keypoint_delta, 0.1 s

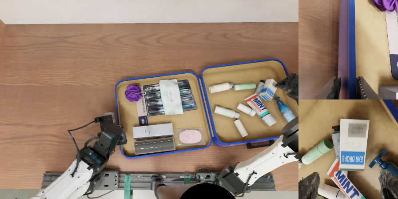R 531 801 330, -25 90 36, 81 40 -44, 64. L -142 870 189, 16 75 64, 94 -31 12, 15. Camera 914, -2 94 34, 100 2 0

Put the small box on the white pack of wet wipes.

R515495502507496510494497509 L500500500493502499507498501
